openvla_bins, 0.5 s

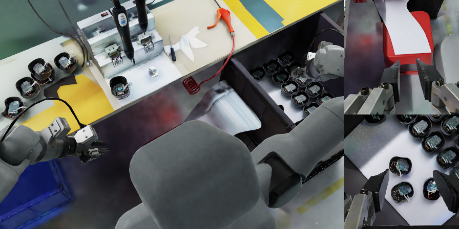R 531 -143 1356, 5 16 99, 98 16 -8, 58. L -206 103 1004, 49 12 87, 52 76 -40, 21. Camera 1089, 0 -47 -88

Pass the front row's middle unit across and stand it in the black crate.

125 110 95 131 124 118 178 128 128 128 128 128 128 55
